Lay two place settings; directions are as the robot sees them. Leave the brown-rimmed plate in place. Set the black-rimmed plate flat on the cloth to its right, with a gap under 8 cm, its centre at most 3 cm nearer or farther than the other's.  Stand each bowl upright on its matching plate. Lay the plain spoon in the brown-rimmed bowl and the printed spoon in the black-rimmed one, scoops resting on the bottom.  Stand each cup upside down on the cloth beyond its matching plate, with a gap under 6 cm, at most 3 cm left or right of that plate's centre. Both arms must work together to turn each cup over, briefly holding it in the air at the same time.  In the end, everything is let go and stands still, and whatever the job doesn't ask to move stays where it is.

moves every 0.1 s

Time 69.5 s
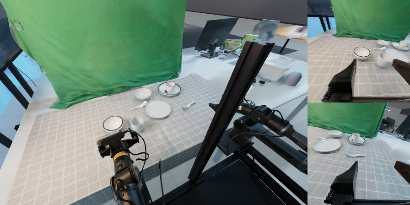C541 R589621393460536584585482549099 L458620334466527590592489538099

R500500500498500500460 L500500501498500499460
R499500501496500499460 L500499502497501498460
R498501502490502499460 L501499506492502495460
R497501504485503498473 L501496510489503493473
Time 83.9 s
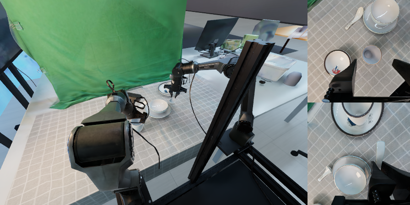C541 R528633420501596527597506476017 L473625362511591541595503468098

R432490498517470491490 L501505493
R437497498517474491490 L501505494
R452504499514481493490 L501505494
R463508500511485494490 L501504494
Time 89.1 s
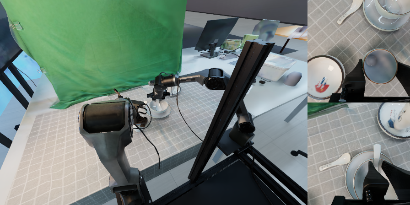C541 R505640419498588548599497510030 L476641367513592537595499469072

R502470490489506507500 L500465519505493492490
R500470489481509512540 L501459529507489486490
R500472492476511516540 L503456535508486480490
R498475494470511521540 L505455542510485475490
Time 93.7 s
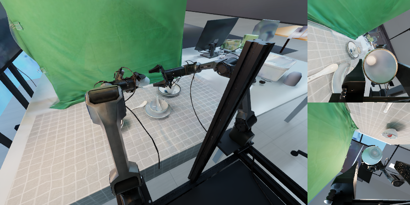C541 R494598420404512476526537411098 L479600416562524575550414486072

R484504496499500499500
R477506496
R470507496498501499500
R469508497
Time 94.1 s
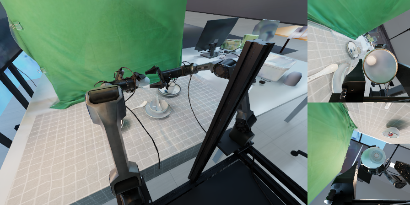C541 R487599417404512475528535411098 L479600416562524575550414486072

R472506498
R476505499
R483504501
R488503502
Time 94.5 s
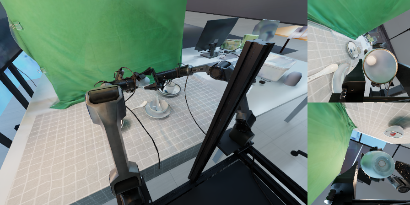C541 R481600415404512474528534410098 L479600416562524575550414486072

R493503504501502499460
R495502504501502499460
R496502504501502499461
R497503502501501499477
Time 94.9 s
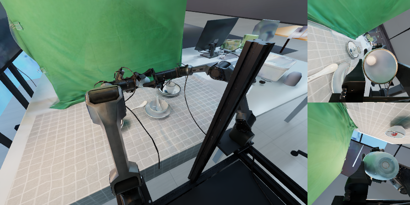C541 R480600416404512476527535410069 L480600416562524575550414486072

R497503503501501499477
R497504503501501499477
R497503503
R497502502
R497502502
R497502503
R497502503 L499501501499499500528
R497502503 L499501500499499500528
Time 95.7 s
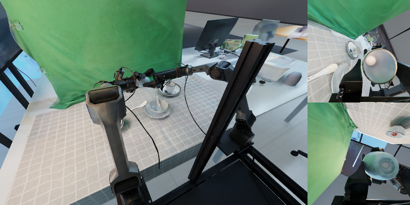C541 R480600416404512476527534410069 L480599416562524575550414486086

R497502502 L499502500499499500521
R497500502 L499503500
R499499503 L497503497
R501499505 L495503495
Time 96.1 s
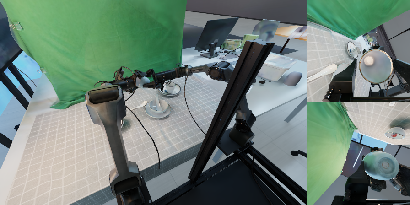C541 R480601416404513476527534410069 L479599416562523575549414486098

R503501508505499500490 L491501489
R504503510509498498490 L487501484
R507507514517496495490 L484503477498502504500
R508511516524495493490 L484506473498505508500
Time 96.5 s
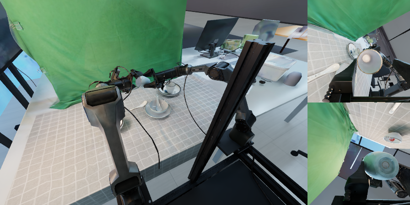C541 R481603419405519475531541414069 L474596413560523576551415485098

R507515518533493489490 L487514474497508516500
R506519519540492487490 L490523476497511522500
R504520520544491485490 L493533481497516531460
R504522522546491484490 L494538485498519537460
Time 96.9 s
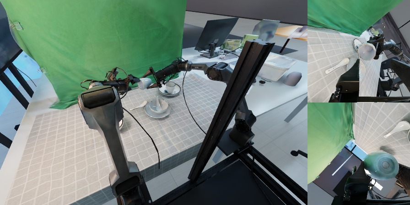C541 R483610424412543478547565440069 L470601406561538569568430479074

R503523523546490483490 L493544488497522540460
R502523523546489483490 L492550490496524540474
R501523523545488483490 L493553491494525539487
R502522524545487482490 L493554491494526538500
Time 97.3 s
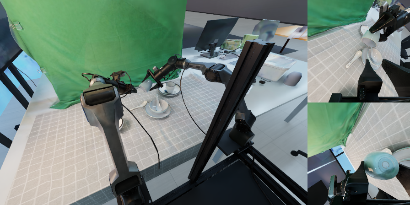C541 R485619429427567491568571482069 L467613404555564553583462459038

R502522526544486482490 L493548492494523533500
R502521527544485481490 L492542493494521529500
R501520527543484481490 L493531495496515521500
R500519527543483480490 L494524497497510515500
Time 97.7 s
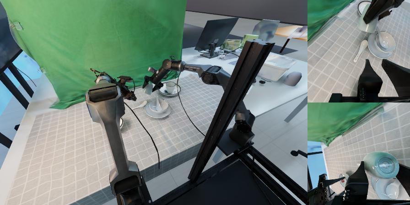C541 R487628433442581509581555519069 L466623402546580540580482443038

R500518527541481480490 L496516498498505509500
R499517527539480480490 L497512499498503505500
R497512525534482483490 L498509500498501503500
R496508521530483485490 L498508500498501503500
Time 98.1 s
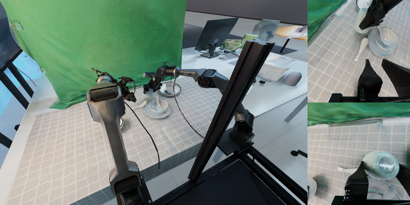C541 R489637438460587529583521552069 L466625402543582537579486440038

R495501518523487490490 L498508499
R494496514517490494490 L498509499
R493493510511494498490 L498509499
R493491508508496501490 L499509499
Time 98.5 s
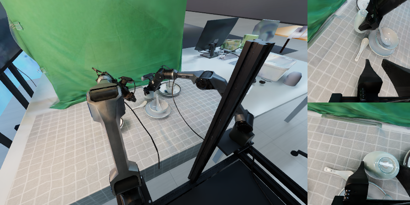C541 R490641442466586538578502563069 L465625402543582537578487439038

R492489507506497503490 L499509499
R492489506506497503490 L499509499
R493490505505497503490 L499509499
R493490505505497503490 L499509499
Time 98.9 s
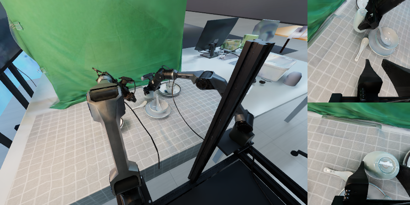C541 R489641442466585539577502563068 L466625402543583536578487439038

R493490505505497503490 L499507498
R494491504505498502490 L499505499
R494491504504498502490 L499503499
R494491504504498502490 L499502500
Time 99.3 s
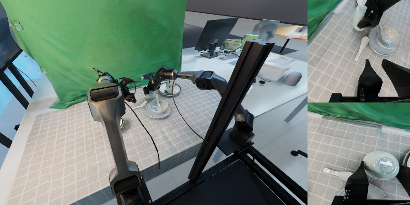C541 R489641442466585540577501564068 L465626401542584535578487438038

R495491504504498502490 L499502500
R495491504504498502490 L499502500
R494491504504498502490 L499502500
R494491504504498502490 L499502500
R494491504504498502490
R495491504504498502490
R495491504504498502490
R495492504504498502490
R495492504504498502490
R495492504504498502490
R495492504503498502490
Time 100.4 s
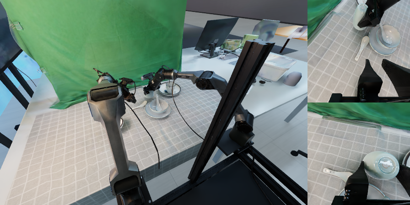C541 R489640443465585540577501564068 L465627401542584535578487439038

R495492504503498502490
R496493503503499502490
R496494502502499502490
R496494502502499502490
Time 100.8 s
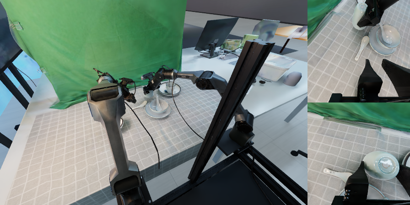C541 R489640443465584541576501565068 L465627401542584535578487439038

R497495502
R497495502
R497496501
R497498501
R497502501
R499506501502500500490
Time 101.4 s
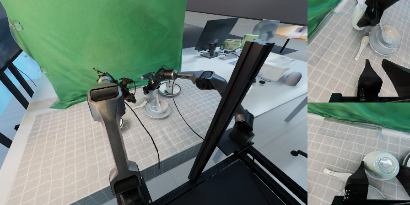C541 R488640443464584541576501565068 L465627401542584535578487439038

R500510500
R500514500
R500515500501500500490
R500514500501499500490
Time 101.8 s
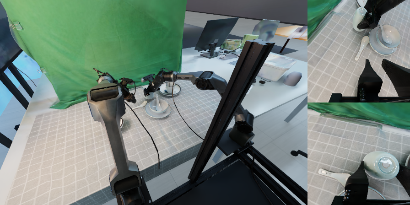C541 R489644443465584542576499565068 L465627401542584535578487439038

R500510500
R499507500502500500490
R498503501
R498502501
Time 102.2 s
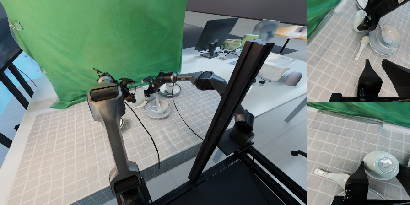C541 R489646443466584543576498565068 L465627401542584535578487439038

R499502500500500500531
R499503500500500500531
R499503500500500500523 L500503503501503503500
R499503500500500500505 L500505506501506506500
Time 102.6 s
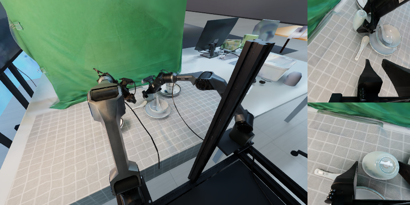C541 R489646443466584543576498565098 L465628401541584534578487438038

R500500499 L501513514502515515500
R501497497 L501518522503523522500
R504490494 L501522527503528527500
R508483490 L501524528503529528500
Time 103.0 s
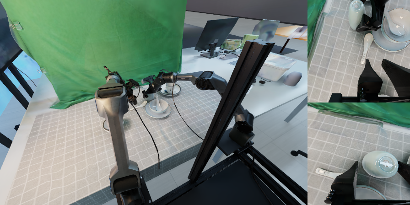C541 R490645442466584543576498565098 L466635408529592527562504421038

R512473487 L500519522502523522500
R515466486 L499513516502517516500
R523462492497502501500 L498505510502509509500
R530461497495505501500 L498499506502505505500
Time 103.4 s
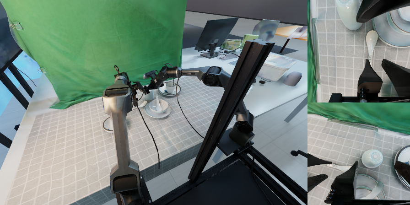C541 R493632439464583543576500564098 L466641412518596523545512412038

R542465507490508503460 L498496504502502502500
R554468516486511505460 L499495504502502501500
R566478525482513507460 L500495504
R572486527478514509464 L500495504
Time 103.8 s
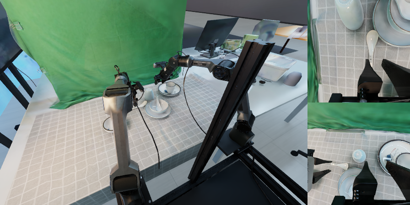C541 R510620445462585536584514553044 L466641412517596523545513411038

R573500527476514511477 L500496503
R572509525475514512491 L500496503
R569521524474514514500 L500496503
R565529522474514515500 L500496503
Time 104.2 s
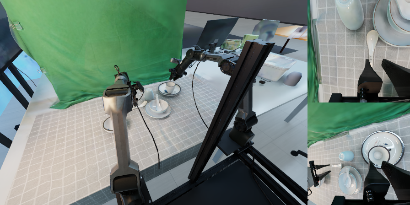C541 R534621456455586522587538530028 L466641412517596523544513411038

R559538521474513516500 L500496503
R555547519474513517500 L500496503
R545546514478511516500 L500497502
R537542510482510515500 L500498501
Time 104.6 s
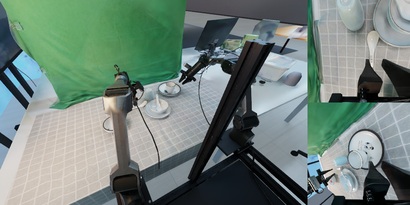C541 R551633464444582511583556505028 L466640413517596524544514411038

R523530505487506511500
R514521501491503508500
R506512497494501505500
R501505496496499503500
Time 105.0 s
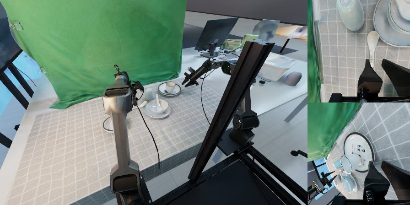C541 R558641466437577508577563494028 L466640413517596524543515411038

R499502495497499502500
R499502495497499502500
R500502496498499502500
R499502496
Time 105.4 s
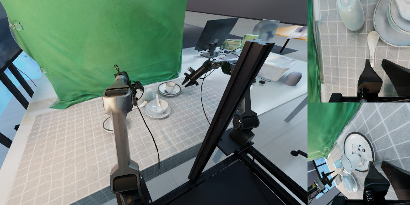C541 R558641466437577508577564494028 L466640413517595524543515411038

R500502496
R500502496
R500503496
R500503496
R500502496
R500502496
R500503496
R500503496
R500503496
R500503496
R500503496
R500502496
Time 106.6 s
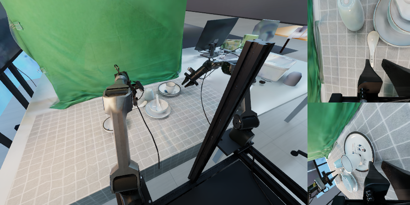C541 R557641466436576507576564494028 L466640413517595524543515411038

R501502497
R501502498
R501502498
R500502498
R500501498
R500501498
R500501498
R498504498 L500503501
R495507499 L501507501
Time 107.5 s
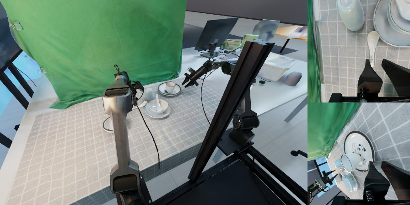C541 R558641466436576507576565493028 L466640413517595524543515411038

R490514499 L501515502
R484519500 L502523503
R483520502 L502529503
R482520502 L503532503
